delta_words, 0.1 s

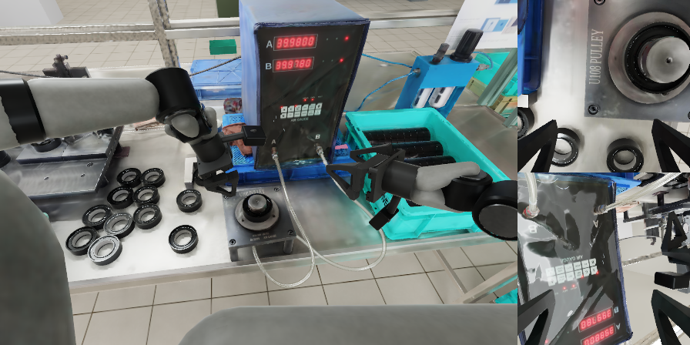R 168 344 370, -65 29 70, -76 -12 -64, 79. L -69 414 389, 26 96 7, 25 0 -97, 76. Base. Camera 564, 0 71 70, 100 0 0

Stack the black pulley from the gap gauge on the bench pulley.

R tipaway 0 open 1 L left 40 down 2 away 29 tipleft 1 close 1 B500500500
